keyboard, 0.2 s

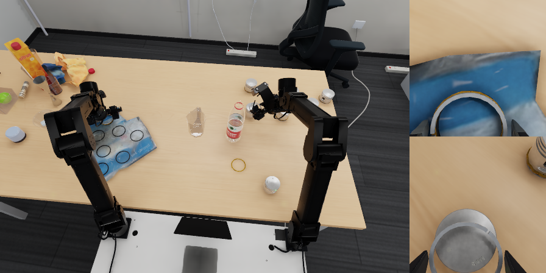R 235 805 663, -43 74 51, 77 1 64, 57. L -433 841 629, -13 91 40, 95 0 30, 61. Camera 867, 1 84 54, 100 -1 0

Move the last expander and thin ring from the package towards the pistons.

R> a2 f4 w2 x12 L> x16
